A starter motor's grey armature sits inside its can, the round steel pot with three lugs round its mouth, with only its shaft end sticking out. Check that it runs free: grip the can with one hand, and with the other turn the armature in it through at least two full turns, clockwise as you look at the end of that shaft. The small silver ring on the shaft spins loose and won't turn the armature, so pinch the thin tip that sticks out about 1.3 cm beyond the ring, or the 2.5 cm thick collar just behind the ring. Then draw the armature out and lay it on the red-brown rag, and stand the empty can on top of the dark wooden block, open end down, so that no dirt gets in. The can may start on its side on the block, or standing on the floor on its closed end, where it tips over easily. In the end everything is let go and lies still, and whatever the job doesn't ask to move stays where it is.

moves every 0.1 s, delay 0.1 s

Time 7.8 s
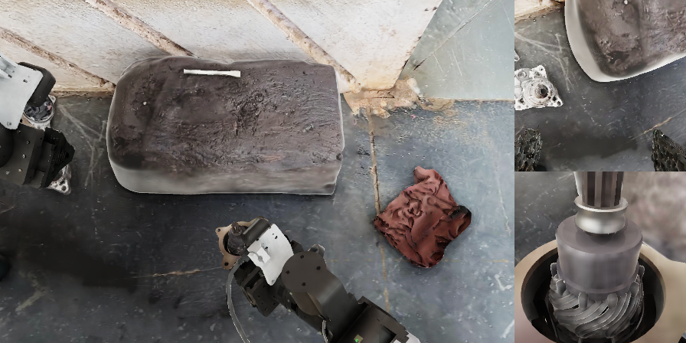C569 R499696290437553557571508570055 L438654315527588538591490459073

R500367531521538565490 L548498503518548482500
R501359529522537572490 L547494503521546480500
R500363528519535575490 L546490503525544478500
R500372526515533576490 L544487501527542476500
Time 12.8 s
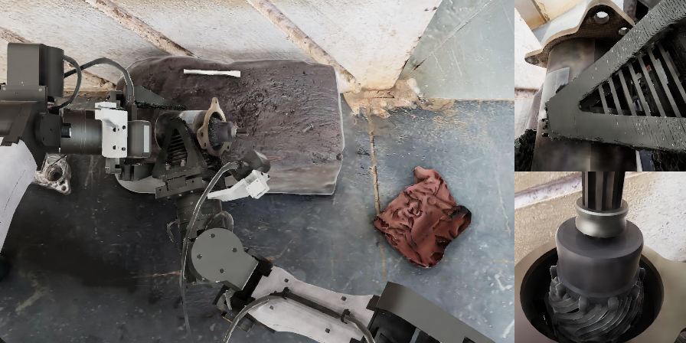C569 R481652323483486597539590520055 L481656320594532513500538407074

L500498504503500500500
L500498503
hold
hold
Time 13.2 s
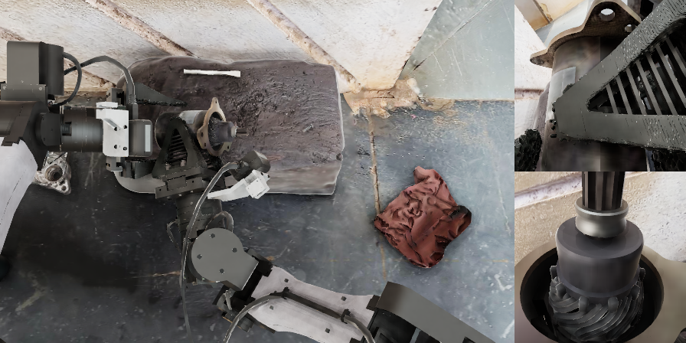C569 R481652323483486597539590520055 L481656322594532514500540409074

hold
L500499500500500500460
L500499500500500500460
L500499500500500500460
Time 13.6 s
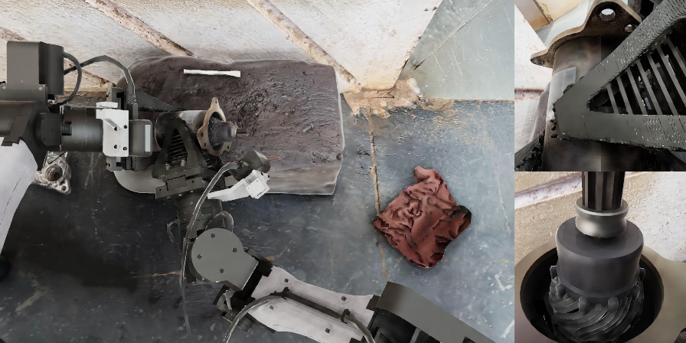C569 R481652323483486597539590520055 L481656322594532514500541409054

L500499500500500500460
L500499500500500500460
L500499500500500500460
R501500500500500501517
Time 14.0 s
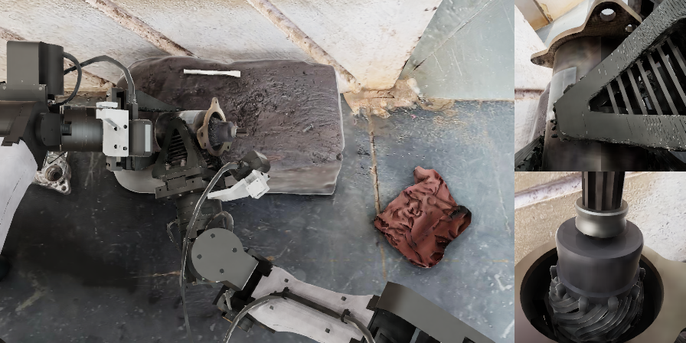C569 R481652323483486597539590520055 L481656322594532514500541409054

R501500500500500501517
R501500500500500501515
R500506501498500498500 L500497499
R500506501498500497500 L500497499
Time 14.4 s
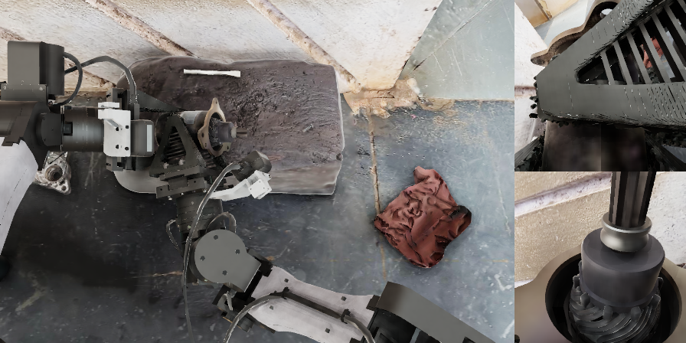C569 R482651322483483597536591522071 L481656322593533514500541409054

R500506501498500497500 L500497499
R504507489499502498500 L500497499
R508507477499503499500 L500497499
R511518454498504489500 L501497499
R513528435497504479500 L501496500
R507529434498499456500 L501495502503501498490
R505531447499496435500 L502493501503502497490
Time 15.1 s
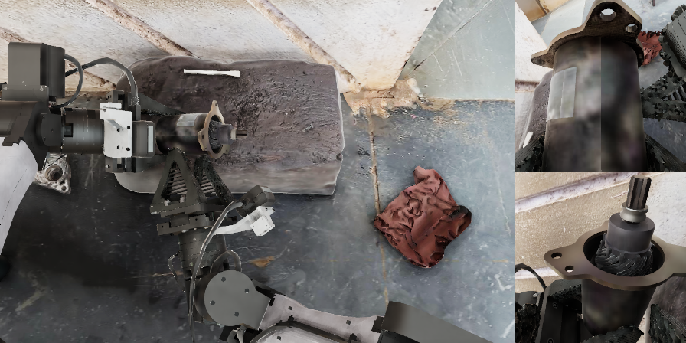C569 R482651308481482597540588524071 L481658321592536515500538408054

R509536464502495418500 L503491500503502496490
R510546472504492407500 L503491499503502496490
R509558475505488405500 L503491500503502496490
R506565476505483405500 L503491499503502496490
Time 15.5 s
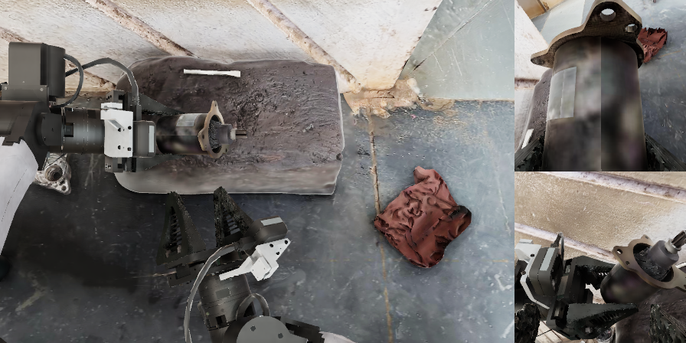C569 R487645296469488594575558532071 L481658322592536515500538408054

R505569476505477408500 L502492499502502496490
R505568476504472411500 L502494499501501497490
R508561474502466417500 L501496499
R512557473500463421500 L501498500
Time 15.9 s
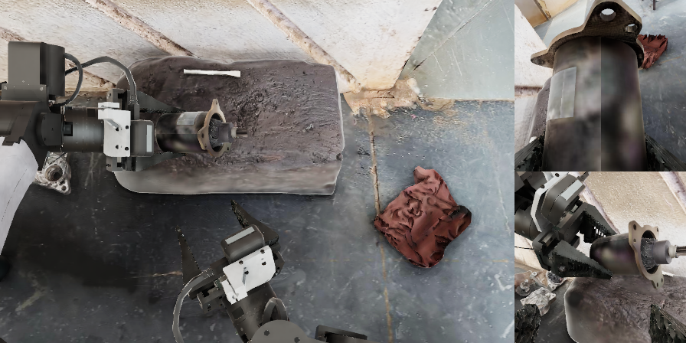C569 R489649290450507586587498550071 L481656322593533514500540408054

R518554471498459427500
R521553466496454431500
R522546463495448439500
R520539458494443447500
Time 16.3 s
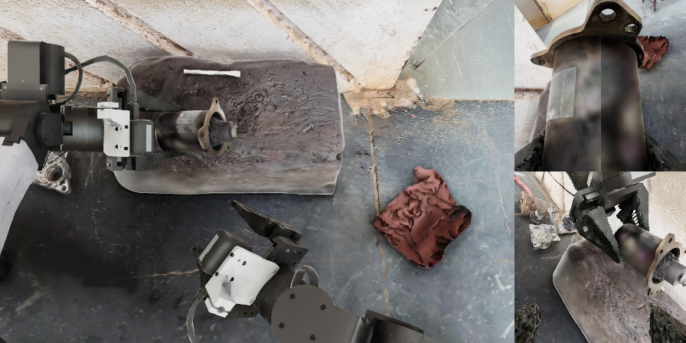C569 R492648287436533569553454571071 L481656322594532514500541409054

R517529464494442461500
R513522470493442472500
R510514486495446485500
R507501494496447498500
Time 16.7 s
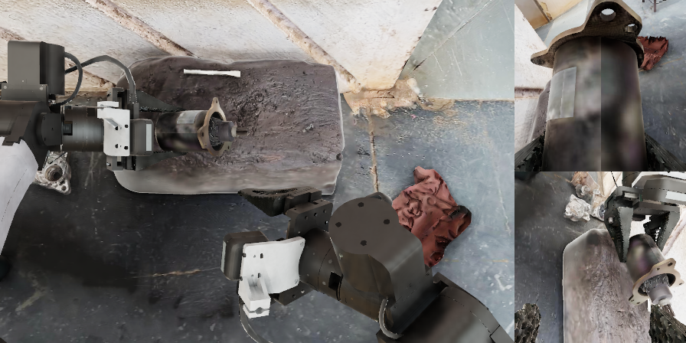C569 R500643288427551545505437578071 L481656322594532514500540408054

R509491519505454510500
R511483540513461519500
R513499556515474516490
R512515565515485511490
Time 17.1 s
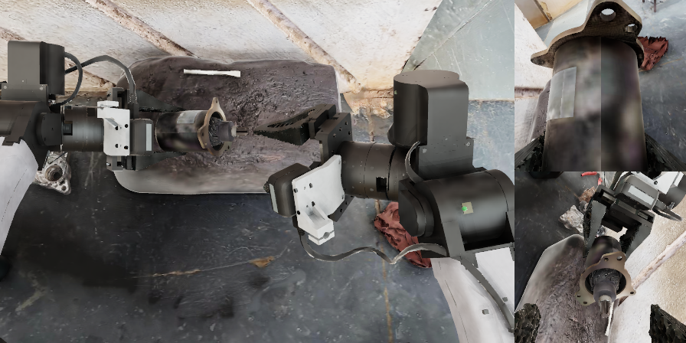C569 R507637308414543527482425564069 L481656322594532514500540408054

R495524528507487507494
R481527496499487504500
R480523480492489503500
R485524478487492502500
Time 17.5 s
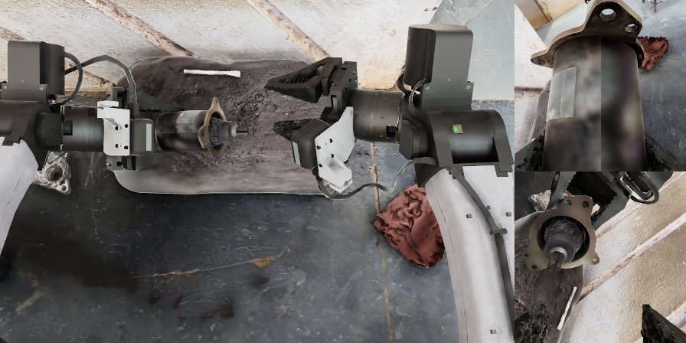C569 R507639321409534525480413546061 L481656322594532514500540408054

R493520482486495502500
R495521482485497501500
R495521482484497501500
R495522482483497501500
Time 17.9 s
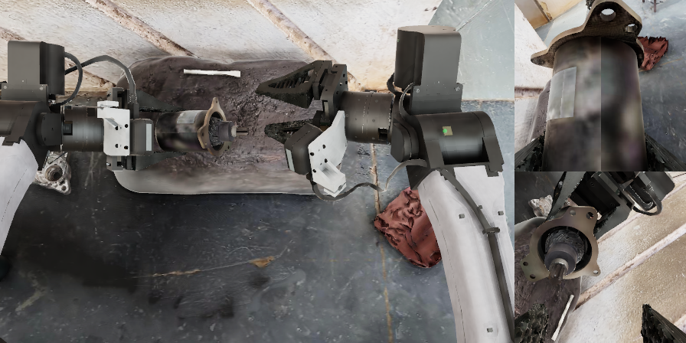C569 R506640321408533523479412543061 L481656322594532514500540408054

R496518483484497501500
R498515486486498500500
R499512489488499500500
R500510492490500500500
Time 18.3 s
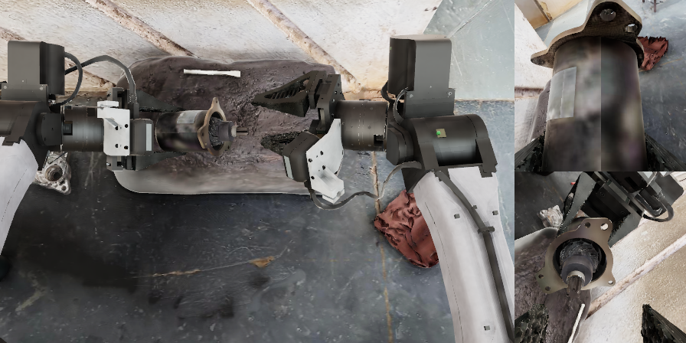C569 R505642318408533519479415548061 L481656322594532514500540408054

R500508494492500500500
R500505497495500500500
R500503499497500500500
hold
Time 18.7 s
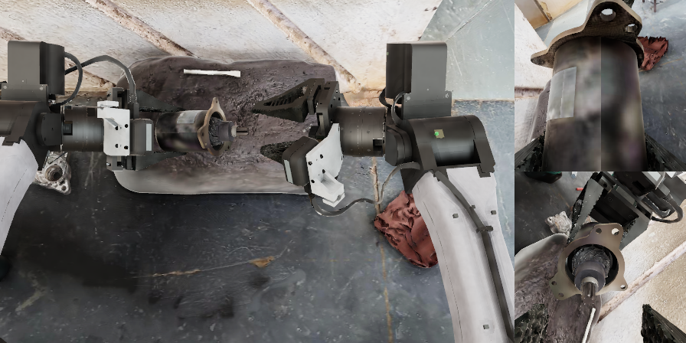C569 R505644316407534517479417552061 L481656322594532514500540408054

hold
hold
hold
hold
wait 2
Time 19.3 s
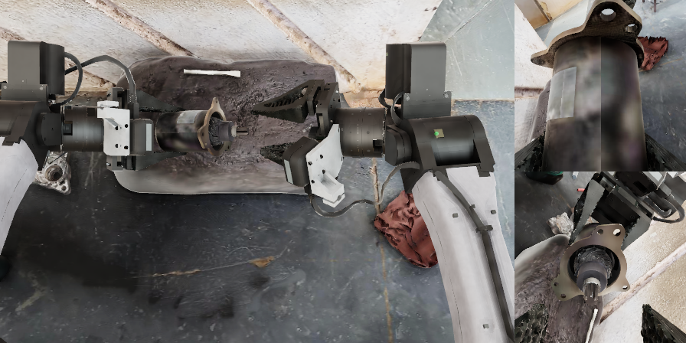C569 R505644316407534516479418553061 L481656322594532514500540408054

hold
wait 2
R491504501506498500490
R482509502513495500490
R474510505518494499488
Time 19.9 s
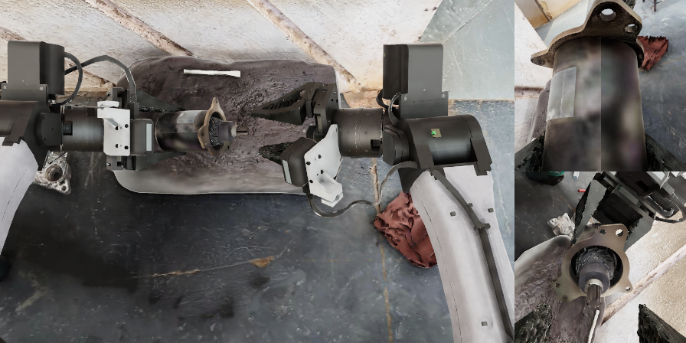C569 R503646316407534515478418554054 L481656322594533514500540408054

R473504509524495499493
R481497513522498499491
R490496514518501498494
R496495512513502498500 L502498498
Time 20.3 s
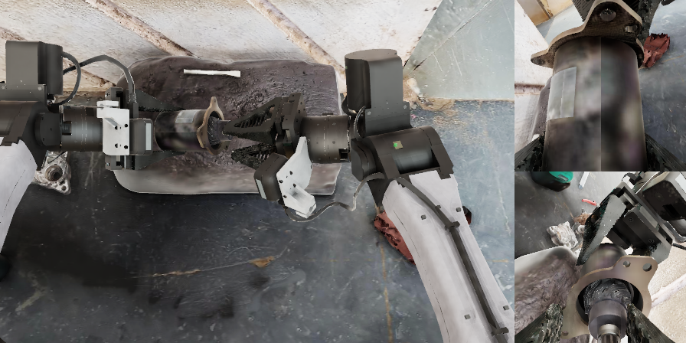C569 R495650315406532510475412541041 L481656322593533515500540408054

R500496512510504498500 L502498498
R502497511508504498500 L502498498
R502498510507504498500 L502498498
R502499508506504498500 L501498498
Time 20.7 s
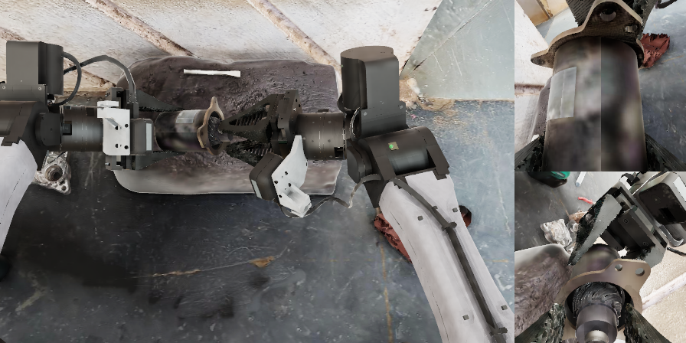C569 R494649316406531511475411537040 L481656322593533515500540408054

R502499508506503498500
R502499507505503498500
R501497504504502499500
R501497502503501499500
